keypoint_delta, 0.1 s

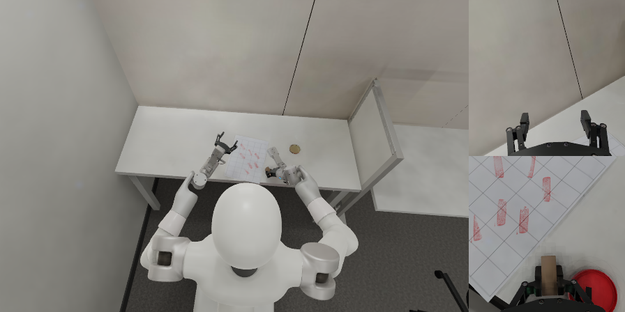R 224 1261 671, -29 81 51, 87 0 49, 18. L -6 1004 712, 50 -9 86, 85 25 -47, 71. Camera 1286, 2 85 52, 100 -2 0

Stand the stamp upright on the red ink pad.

R500494500507500504491499495
